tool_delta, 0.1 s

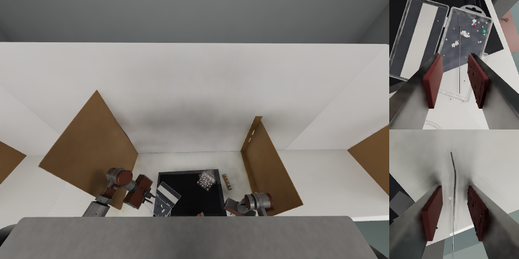R 257 955 145, 1 100 0, 89 -1 -46, 25. L -245 872 207, 40 91 -13, -31 0 -95, 25. Base. Camera 970, 1 75 66, 100 -1 0

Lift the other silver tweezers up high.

R500500502500500500501 L500500500500500500501 B500500500
